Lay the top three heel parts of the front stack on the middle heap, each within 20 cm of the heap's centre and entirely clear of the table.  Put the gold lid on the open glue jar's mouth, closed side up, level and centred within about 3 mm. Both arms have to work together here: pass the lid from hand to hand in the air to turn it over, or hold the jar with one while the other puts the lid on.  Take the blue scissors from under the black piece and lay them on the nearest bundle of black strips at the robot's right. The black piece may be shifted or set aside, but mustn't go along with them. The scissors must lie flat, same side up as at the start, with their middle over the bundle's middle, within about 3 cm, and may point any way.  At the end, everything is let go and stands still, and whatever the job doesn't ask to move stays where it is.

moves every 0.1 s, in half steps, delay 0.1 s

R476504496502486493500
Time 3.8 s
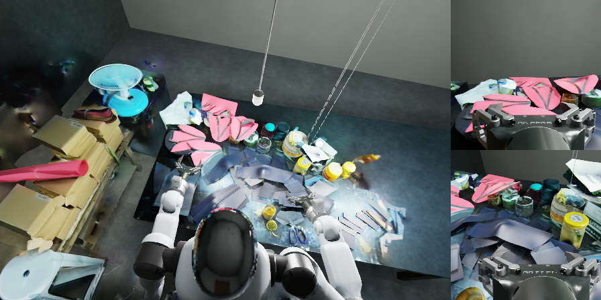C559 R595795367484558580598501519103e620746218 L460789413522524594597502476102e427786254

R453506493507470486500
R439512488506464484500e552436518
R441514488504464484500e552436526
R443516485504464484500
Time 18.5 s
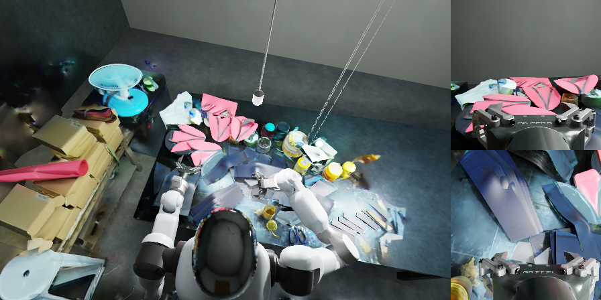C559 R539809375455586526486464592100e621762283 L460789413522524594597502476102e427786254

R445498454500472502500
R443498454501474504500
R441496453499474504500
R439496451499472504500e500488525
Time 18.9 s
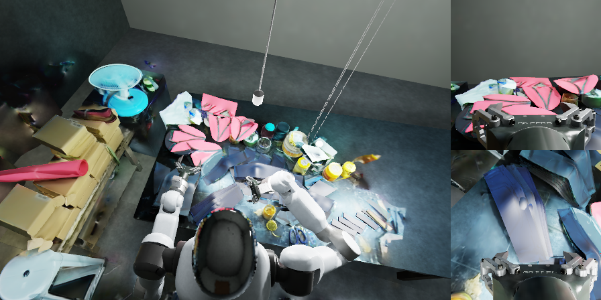C559 R528808366449584517470464588098e622760286 L460789413522524594597502476102e427786254

R437496452499472504500e501484531
R445498454500474502500
R443500454501472504500
R439504451501468504500
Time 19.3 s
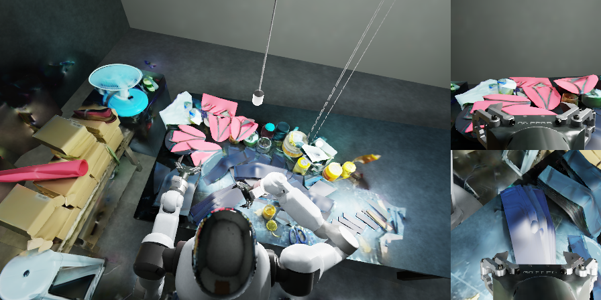C559 R516808357444583507455462581098e621759291 L460789413522524594597502476102e427786254

R449506461499474502500e490492533
R452518464499480502495e493492531
R454530464500484502495
R451536459500486500500
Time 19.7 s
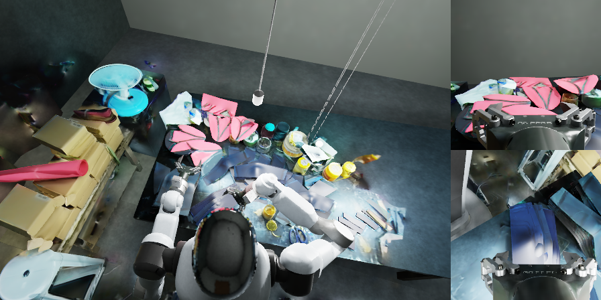C559 R504810348442581498442460571094e618760296 L460789413522524594597502476102e427786254

R467522473500490500500
R474524480498492500500e493498514
R480530484500494500500e497496511
R481532482
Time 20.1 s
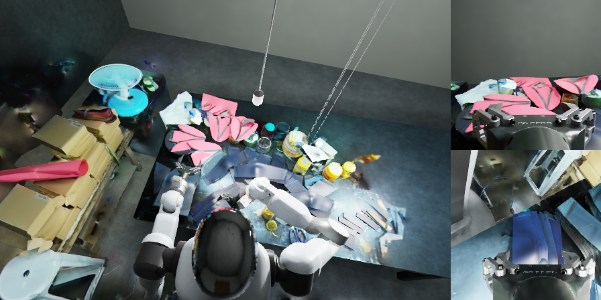C559 R499814344442581495438460568094e616761298 L460789413522524594597502476102e427786254

R484524485500496500500
R486520487
R487518491498496500500
R489516490
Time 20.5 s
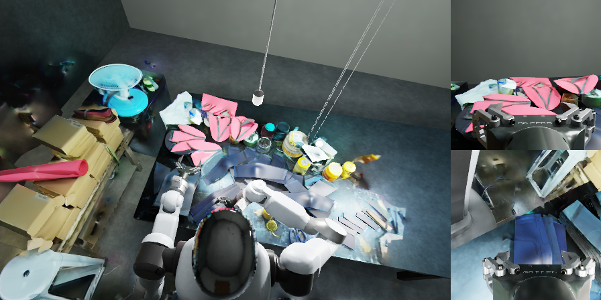C559 R496818342442581493436460566094e614762298 L460789413522524594597502476102e427786254

R492516492
R491516490500496500500
R489516490e496498509
R492512494e498496509
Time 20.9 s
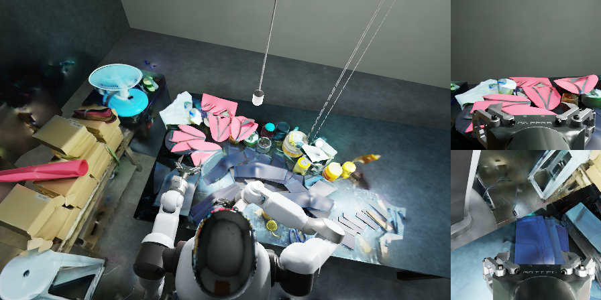C559 R494821340442581492435459564094e613763299 L460789413522524594597502476102e427786254

R500506498
hold
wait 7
R499506502
R498510507
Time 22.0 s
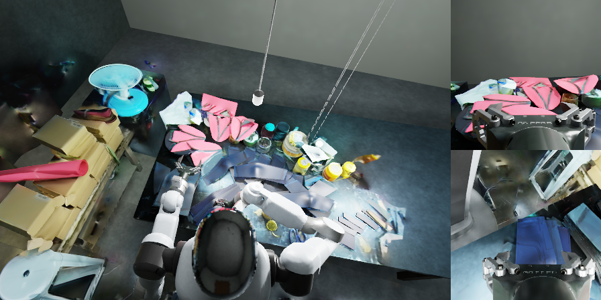C559 R494822340442581492435460564094e613763300 L460789413522524594597502476102e427786254

R497510505
R498510507
R498512507
R499510504
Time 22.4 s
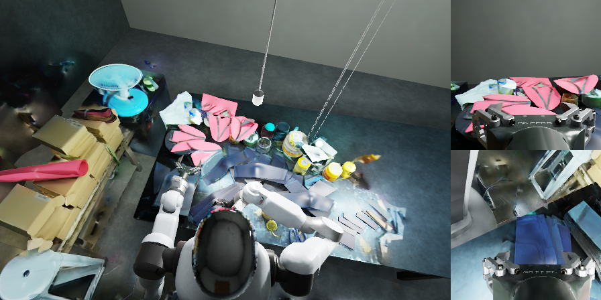C559 R493824341442581492435460564094e612763300 L460789413522524594597502476102e427786254

R499510504
R497512505
R497512505
R499512502
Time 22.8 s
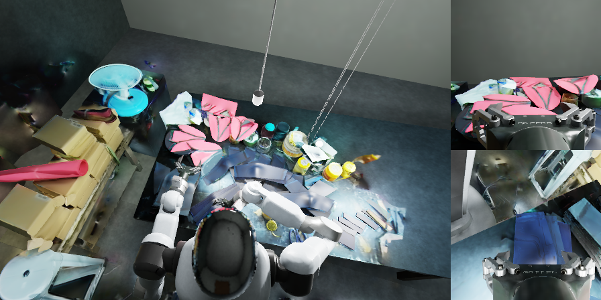C559 R493825343442581492435460564093e612763300 L460789413522524594597502476102e427786254

R499514504
R499512502
R497512503
R497514503
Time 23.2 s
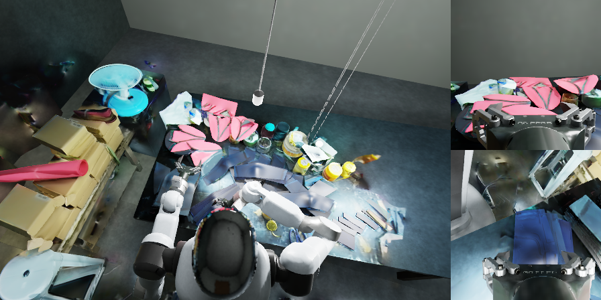C559 R493828344442581492435460564093e611764301 L460789413522524594597502476102e427786254

R499512502
R499512502
R497514505
R499512502
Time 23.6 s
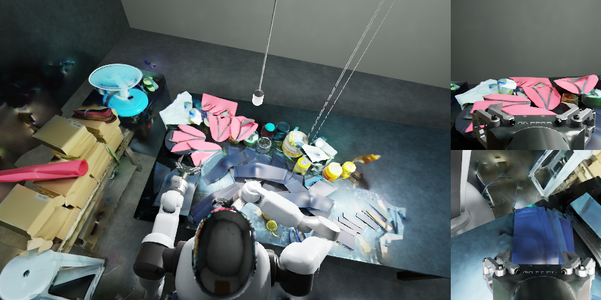C559 R492830345442581492435460564093e610764301 L460789413522524594597502476102e427786254

R500506500
hold
R498502499500498500477
R498502499500498500477
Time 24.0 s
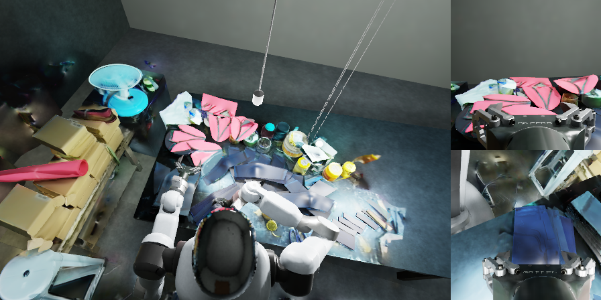C559 R492831345442581492435460564091e610765301 L460789413522524594597502476102e427786254

R500502500500498500483
R500500500500500500487
R500500500500500498487
R500500500500500498487
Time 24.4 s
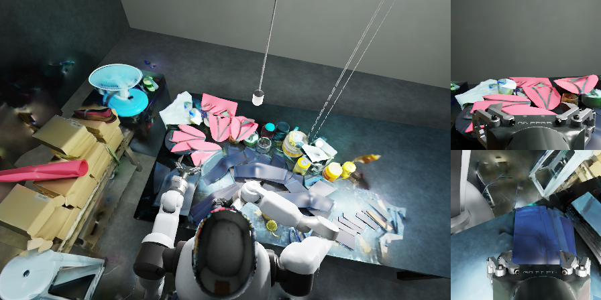C559 R492831345442581491434460564085e609765301 L460789413522524594597502476102e427786254

hold
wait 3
R503484497
R505468495
R520430505500506502490
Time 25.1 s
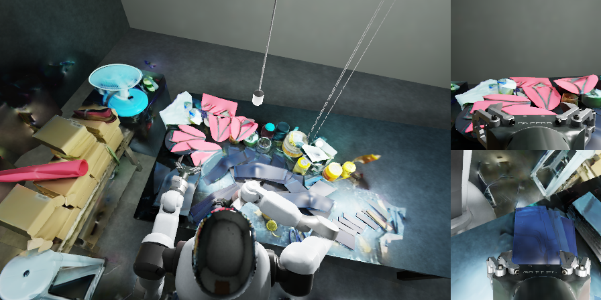C559 R493830344443581491434461564085e610764302 L460789413522524594597502476102e427786254

R535402518500512500490
R548396536502514500490
R549400541502514500490
R552434551501522496490
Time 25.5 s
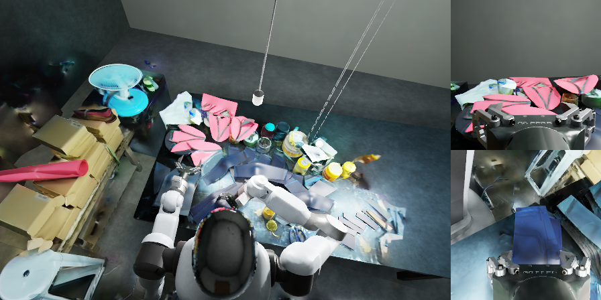C559 R500813348443582494439462570085e615759302 L460789413522524594597502476102e427786254

R549458558501528496490
R534478539500522498490e523472501
R536486545500522498490e521472503
R540494552499524496490
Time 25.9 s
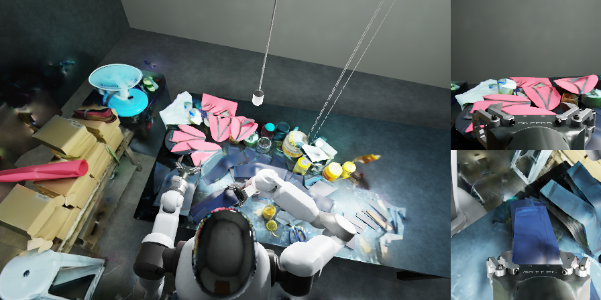C559 R508806357444583503450464579085e620754301 L460789413522524594597502476102e427786254

R541498556499524494490
R541496558499524496490
R544496561499526496490
R543496559499526496490
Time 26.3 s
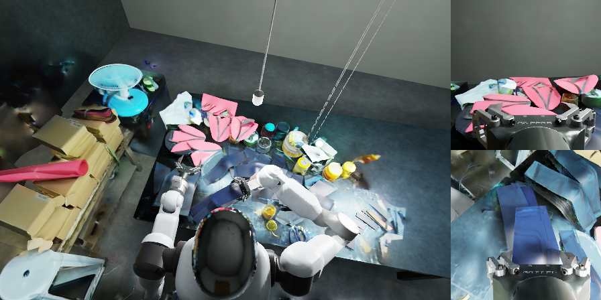C559 R516806367448585510463467587085e622751302 L460789413522524594597502476102e427786254

R543496559499526496490
R546496563499526496490
R544496561499524496490
R542496562501526496490
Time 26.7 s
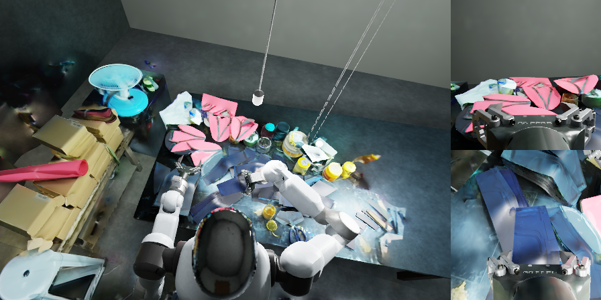C559 R524806379454587518478469593085e622750303 L460789413522524594597502476102e427786254

R542496562499528496490
R539496556500524498490
R540496560499524496490
R542496564499528496490e495490520
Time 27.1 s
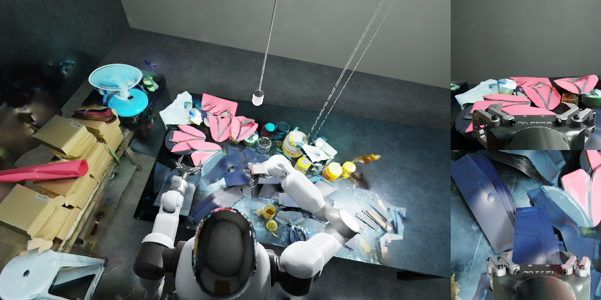C559 R533806390460588525494471595085e621749305 L460789413522524594597502476102e427786254

R537496557499524496490
R537506549499522496490
R534514545500520498490
R527512535500514498490
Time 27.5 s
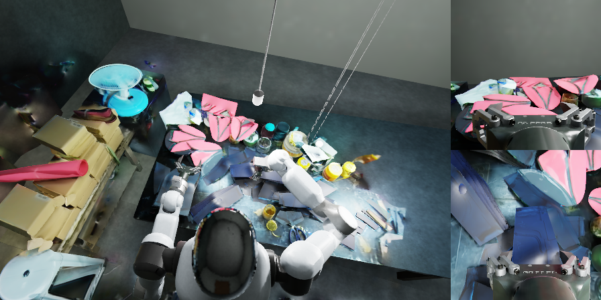C559 R540807400467590530509472595085e620748308 L460789413522524594597502476102e427786254

R520516522500510498490
R512520516500506500490
R511526512500506500490
R510522508e488520495
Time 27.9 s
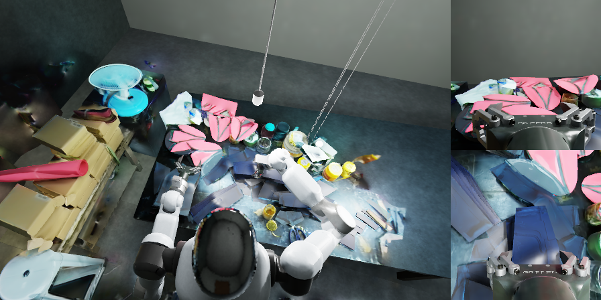C559 R544810405470590531515472595085e619749309 L460789413522524594597502476102e427786254

R506516507e488520495
R501514504
R500514502
R500512502
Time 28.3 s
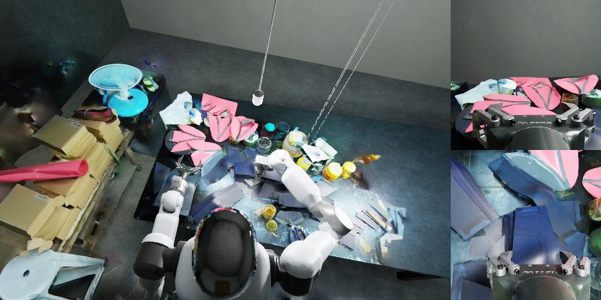C559 R545814406471590532516472595085e617752308 L460789413522524594597502476102e427786254

R500512502
R499510502
R499504502e491514496
Re493512496
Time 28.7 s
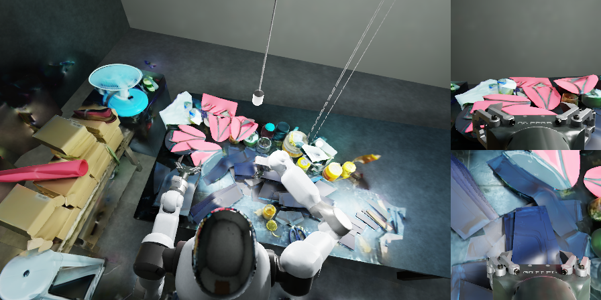C559 R545816406470590532516472595085e617753307 L460789413522524594597502476102e427786254

R502502500500502500514
R502502500500502500511
R502502500500502500508
hold
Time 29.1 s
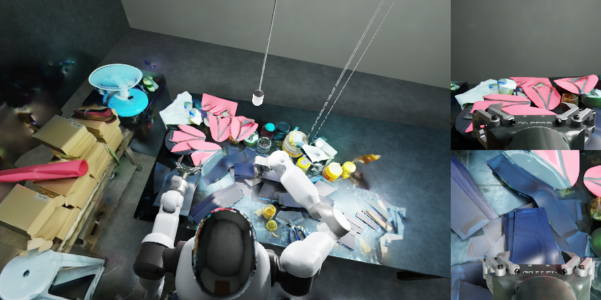C559 R545816406471590532516472595094e616754307 L460789413522524594597502476102e427786254

hold
hold
hold
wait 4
R507476494502498510500
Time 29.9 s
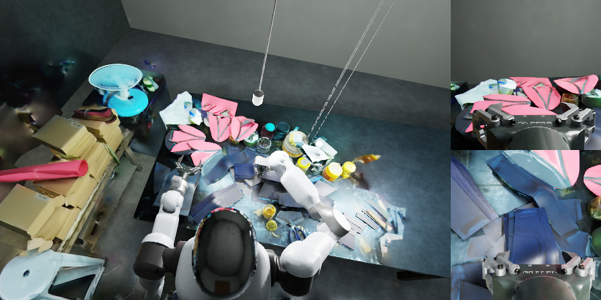C559 R545816406471590532517472594094e616755306 L460789413522524594597502476102e427786254

R513454485503494520500
R523446478506496523500
R523452468506500523500
R522472447502514518500
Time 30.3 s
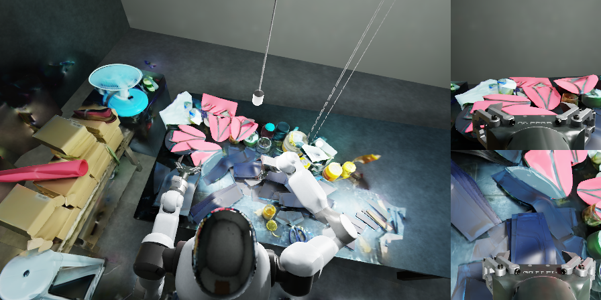C559 R548808402458584533518472594094e621754299 L460789413522524594597502476102e427786254

R523488435501530512500
R507498447499520506500
R505500445499518506500
R512498441500528508500
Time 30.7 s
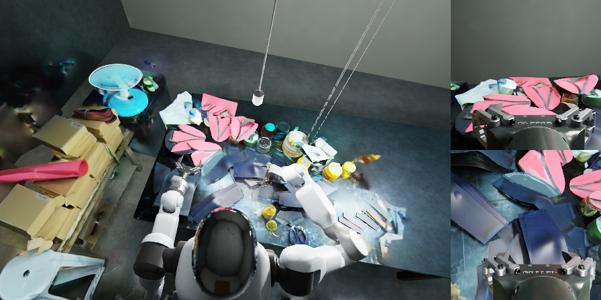C559 R552806392458580542537473589094e628753283 L460789413522524594597502476102e427786254

R508502442498522507500
R506502441498522507494e577376469
R519502436499530506494e579354468
R527510436498524500500e551400463
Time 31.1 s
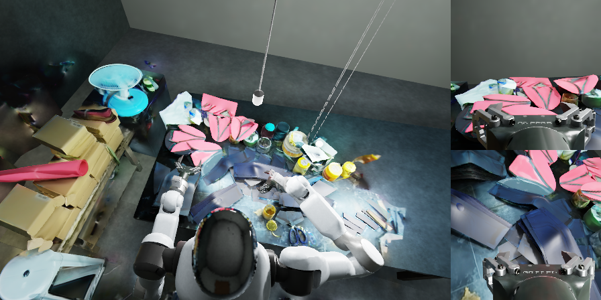C559 R554805382461577551556476579090e636743272 L460789413522524594597502476102e427786254

R518512430497522503500
R510502434498528509500
R506504441498520507500
R506502441498520507500
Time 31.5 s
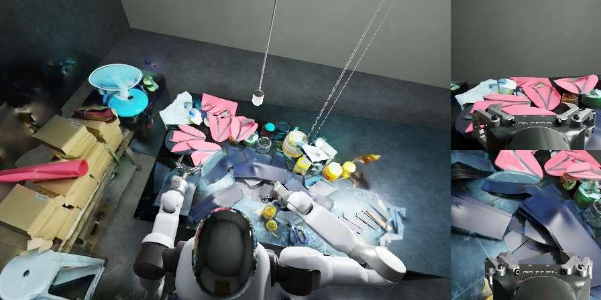C559 R558807371467577555568479570089e642731264 L460789413522524594597502476102e427786254

R513500435500528510500e515436461
R508504442498520507500e512442474
R509508436496520507495
R513502437500530508495
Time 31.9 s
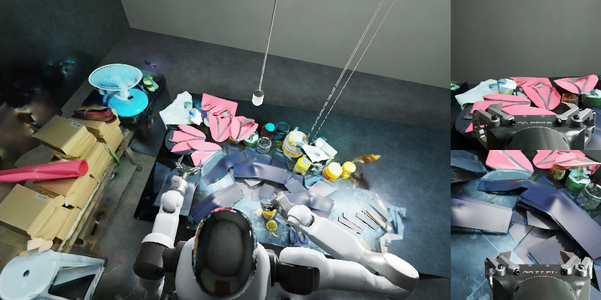C559 R560807361473575560580483557088e644721257 L460789413522524594597502476102e427786254

R507506438498522507500
R503508435496520509500
R514506433498530509500
R506510441496522507500
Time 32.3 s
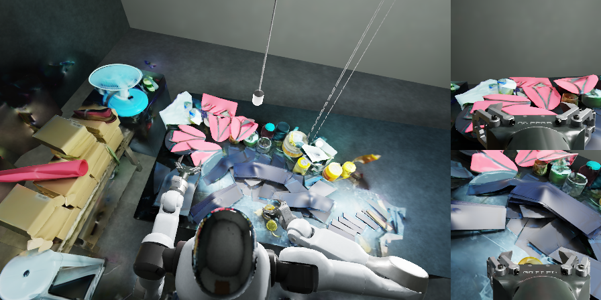C559 R564807350481573565591487540084e645712254 L460789413522524594597502476102e427786254

R502514442496522509495
R514516441499532511495
R512534425494526510500
R511542429491518506500
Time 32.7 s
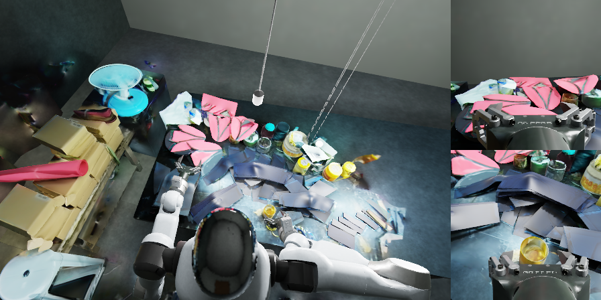C559 R566809339490573568597494522080e645709253 L460789413522524594597502476102e427786254

R515546437493514504500
R511532460497508503500
R506534468495506503500
R506532476497508503500
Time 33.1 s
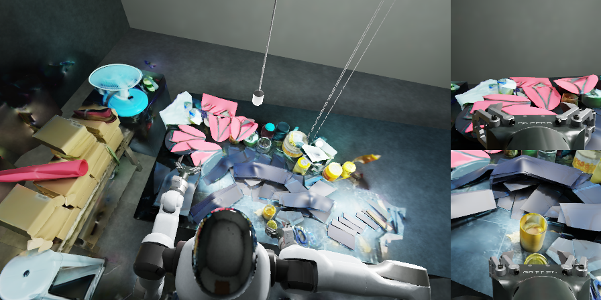C559 R568816329493575566599497514080e645709253 L460789413522524594597502476102e427786254

R508534475496508501500
R507528480496506501500
R504522484
R505518486
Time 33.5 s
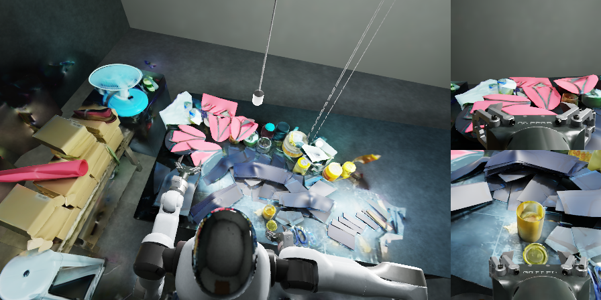C559 R570821325495576565600498510080e645712252 L460789413522524594597502476102e427786254

R503518487499504502500
R503516489
R503516489
R503516489498502500500
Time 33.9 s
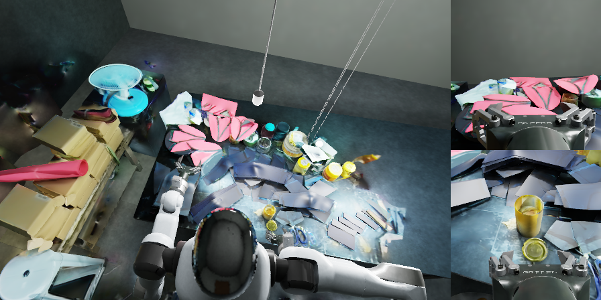C559 R570824323496576565600499508080e644713252 L460789413522524594597502476102e427786254

R502512491
R501506496
R501504498
R500504498
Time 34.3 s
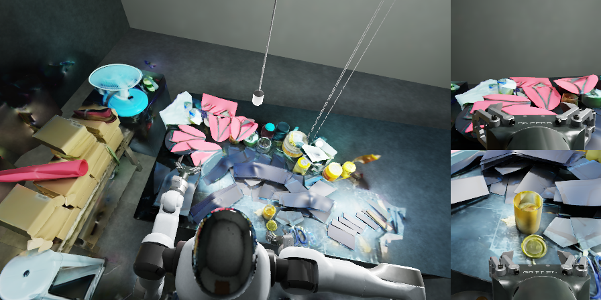C559 R571825322496576564600499507080e644714252 L460789413522524594597502476102e427786254

hold
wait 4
R499516513
R500532525
R502536533
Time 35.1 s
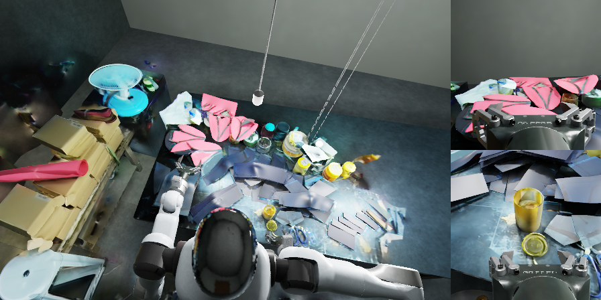C559 R570828323496577564600500507080e644716251 L460789413522524594597502476102e427786254

R503530530
R501522522
R500518518
R499516515
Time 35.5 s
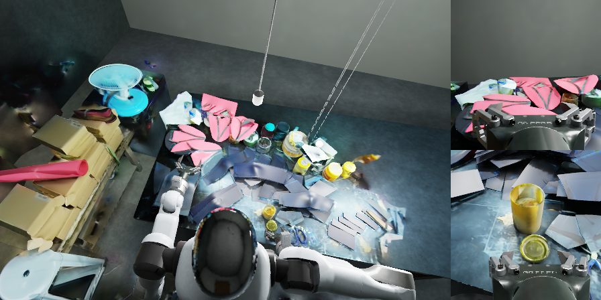C559 R570834328496577564600500507080e643723251 L460789413522524594597502476102e427786254

R501512514
R502506510
R500506510
R500510510
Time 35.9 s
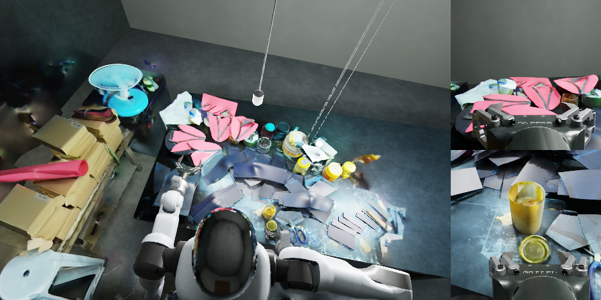C559 R570836329496577564600499507080e642726251 L460789413522524594597502476102e427786254

R501510512
R501510512
R500504508
R499500504
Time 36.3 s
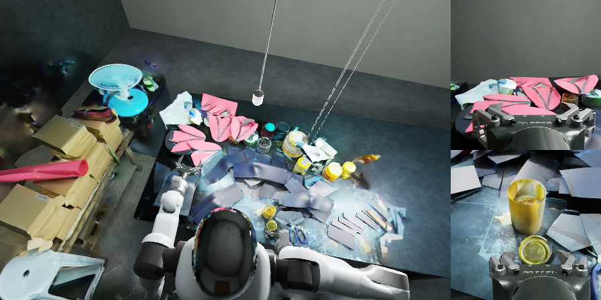C559 R570838330496577564600499507080e641728251 L460789413522524594597502476102e427786254

R501498504500500500471
R501498504500500500471
R499498504502500500479
R500500502500500500486
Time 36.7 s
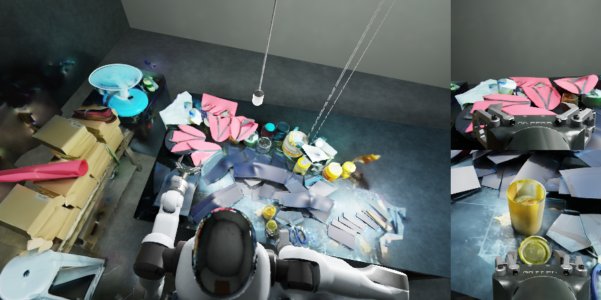C559 R570838331496577564600499507066e641728251 L460789413522524594597502476102e427786254

R500500500500500500486
R500500500500500500486
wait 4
R502470493502500510490 L519498485501510498500
R504442484503502520490 L536498471502522493500
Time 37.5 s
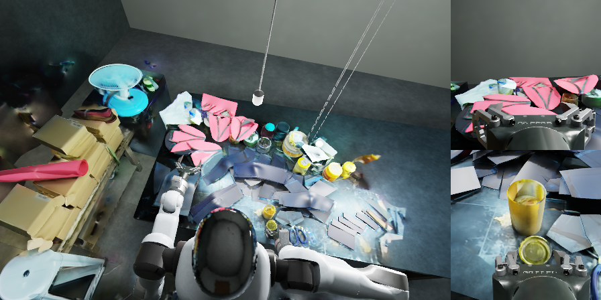C559 R570837331495576564600501507066e642726251 L461789413524524594597501475102e426786253

R505446486502502516490 L529498474503518495500e448480488
R501444487504500517490 L527498475503518495500e447478493
R501434485506500523490 L539500468505524495500
R506446484502500516490 L531504474503518495500
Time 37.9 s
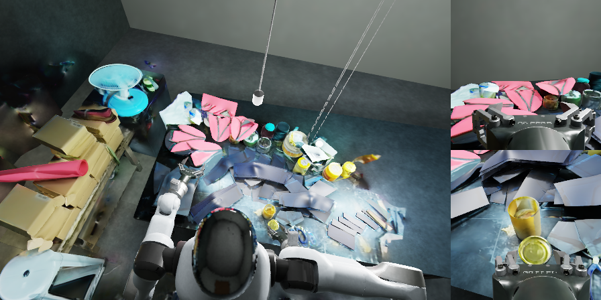C559 R571826329485573567599515506066e644711253 L469788407539520590592498461102e418782251

R501446489502500518490 L528504472501520496500
R493434496505502528490 L541498465504526493500
R499454496502502518490 L525502475503516497500
R496470501503500520490 L529506474501518496500
